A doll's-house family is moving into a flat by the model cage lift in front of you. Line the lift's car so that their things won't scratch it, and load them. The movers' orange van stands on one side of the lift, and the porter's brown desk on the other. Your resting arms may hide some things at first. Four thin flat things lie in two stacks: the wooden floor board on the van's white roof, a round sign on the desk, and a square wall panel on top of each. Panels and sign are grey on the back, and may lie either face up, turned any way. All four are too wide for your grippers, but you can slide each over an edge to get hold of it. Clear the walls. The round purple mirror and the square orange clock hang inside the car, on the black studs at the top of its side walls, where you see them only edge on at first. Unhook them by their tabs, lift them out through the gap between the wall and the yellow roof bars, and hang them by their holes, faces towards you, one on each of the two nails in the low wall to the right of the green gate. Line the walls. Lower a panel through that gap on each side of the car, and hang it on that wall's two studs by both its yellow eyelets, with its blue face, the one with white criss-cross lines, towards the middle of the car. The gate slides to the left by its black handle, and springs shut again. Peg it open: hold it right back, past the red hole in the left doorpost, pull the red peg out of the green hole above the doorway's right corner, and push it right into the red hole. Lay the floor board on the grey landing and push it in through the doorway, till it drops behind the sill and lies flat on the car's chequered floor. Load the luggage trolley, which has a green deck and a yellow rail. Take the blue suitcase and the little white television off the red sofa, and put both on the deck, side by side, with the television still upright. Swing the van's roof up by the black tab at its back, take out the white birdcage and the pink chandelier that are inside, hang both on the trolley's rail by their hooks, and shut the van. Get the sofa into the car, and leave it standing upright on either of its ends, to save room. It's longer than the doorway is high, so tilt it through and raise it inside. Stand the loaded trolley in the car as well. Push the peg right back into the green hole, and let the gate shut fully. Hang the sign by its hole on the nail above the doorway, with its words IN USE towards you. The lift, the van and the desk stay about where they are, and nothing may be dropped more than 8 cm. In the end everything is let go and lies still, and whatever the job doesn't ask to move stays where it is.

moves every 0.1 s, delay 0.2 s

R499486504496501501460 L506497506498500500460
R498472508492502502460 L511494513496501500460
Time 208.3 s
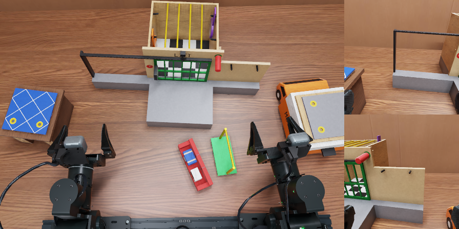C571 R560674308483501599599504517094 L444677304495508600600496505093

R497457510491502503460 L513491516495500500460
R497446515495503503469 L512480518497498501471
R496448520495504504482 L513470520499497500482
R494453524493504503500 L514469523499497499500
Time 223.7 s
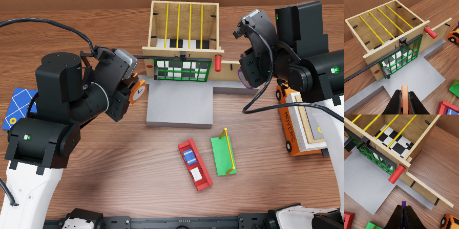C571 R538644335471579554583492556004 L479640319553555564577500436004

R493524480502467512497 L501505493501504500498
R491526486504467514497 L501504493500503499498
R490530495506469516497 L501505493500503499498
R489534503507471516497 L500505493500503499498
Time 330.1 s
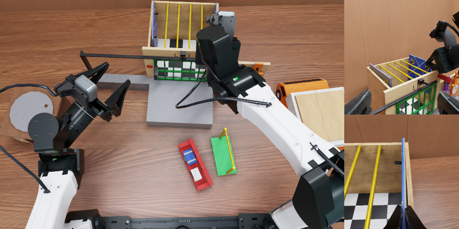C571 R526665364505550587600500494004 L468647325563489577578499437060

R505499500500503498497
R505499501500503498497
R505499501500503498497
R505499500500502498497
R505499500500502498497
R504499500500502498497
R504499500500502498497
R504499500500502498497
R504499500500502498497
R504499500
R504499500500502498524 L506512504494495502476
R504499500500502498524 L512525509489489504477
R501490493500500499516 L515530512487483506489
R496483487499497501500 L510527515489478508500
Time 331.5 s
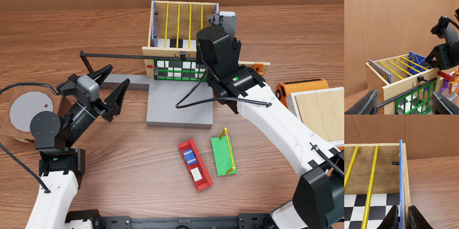C571 R528665364508549587600499492019 L470650326562494578578496437043

R494474483500496502500 L505528517489475508500
R490470482501495504500 L502528519489473508500
R487468482502494505500 L502532521487472508500
R485466482502494505500 L501536521485472508500
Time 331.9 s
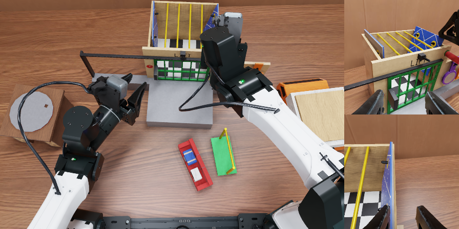C571 R531661359511550586599496490027 L479662329551512585586493449037

R486476475502494505513 L499533519486473507500
R487486467503495505513 L498529517487474505500
R490498468501496504506 L496521513490478503500
R492520472499497502500 L496518511492480502500
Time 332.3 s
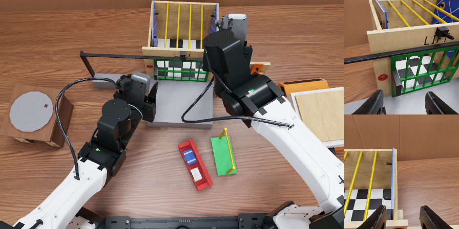C571 R530652351507548588600498493036 L484674334531532590595496468037

R493535476499498501500 L498517510492481502500
R494543476498497501500 L501519509491483502500
R494531483498497501500 L499513506494486501500
R494525488499497502500 L497508507498489500500
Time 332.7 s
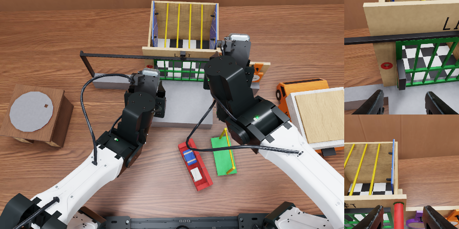C571 R530655341506545589600499493039 L486682337514543589599499484037

R492524492500497502500 L496505508499492499500
R492528491499497501500 L497507508498494500500
R492524493498497500500 L498505506499495499500
R492519499497497501500 L498505508499496499500
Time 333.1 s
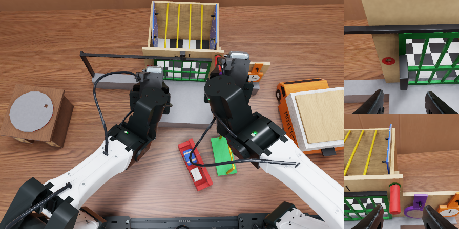C571 R531662337506543590600500493039 L487685340506547588600501493037

R492515504498497501500 L498506509500497500500
R491515506498496501500 L498505510
R492517504496496500500 L498503507
R492519505495496499500 L497501505
